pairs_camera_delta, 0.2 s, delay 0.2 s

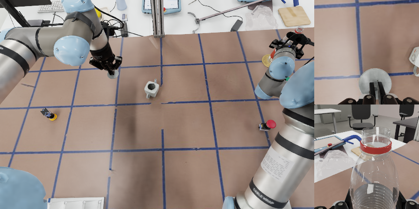R 642 -300 839, 56 -55 62, 81 51 -28, 61. L -196 -142 733, 6 41 91, 100 1 -7, 8. Camera 810, -5 -41 -91

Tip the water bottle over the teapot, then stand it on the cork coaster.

R: position x=-7 y=+0 z=-21 rotation rx=+0.1 ry=+0.0 rz=+0.0 grip=+27 | L: position x=+0 y=+0 z=+0 grip=-8
